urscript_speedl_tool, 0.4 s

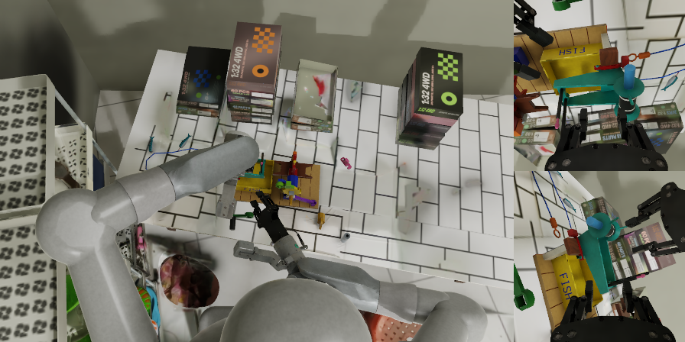R 21 1102 363, -46 17 87, 34 -87 35, 35. L -36 1053 441, -1 96 28, -98 -7 20, 36. Camera 1236, 1 93 38, 100 -2 0

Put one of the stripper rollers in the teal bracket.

speedl(in_tool([-0.072, 0.030, -0.076, 0.20, -0.04, 0.37]), a=5) # right
rq_move(123) # right
speedl(in_tool([0.087, -0.104, -0.001, 0.12, -0.06, 0.22]), a=5) # left
rq_move(124) # left
